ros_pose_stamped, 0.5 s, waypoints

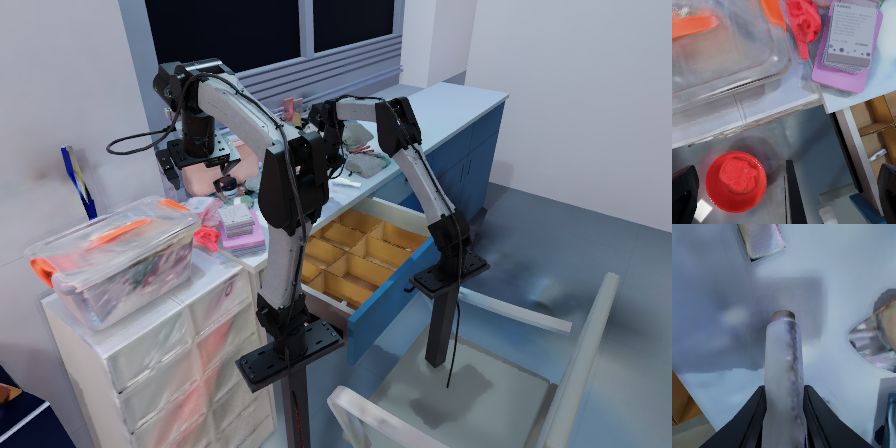R 520 -184 83, 23 7 -97, 97 5 23, 22. L 271 276 308, 45 -1 -89, 1 -100 2, 98. Camera -552 489 702, 70 -47 -54, -56 -83 0
right_pose: {position: {x: 0.5196, y: -0.1840, z: 0.0832}, orientation: {x: 0.682, y: 0.721, z: 0.106, w: 0.059}}
right_gripper: {position: 0.0218}
left_pose: {position: {x: 0.2711, y: 0.2760, z: 0.3083}, orientation: {x: 0.973, y: 0.008, z: 0.231, w: 0.009}}
left_gripper: {position: 0.0982}

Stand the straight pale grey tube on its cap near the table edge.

right_pose: {position: {x: 0.4893, y: -0.1972, z: 0.0937}, orientation: {x: 0.643, y: 0.735, z: -0.104, w: 0.187}}
right_gripper: {position: 0.0114}
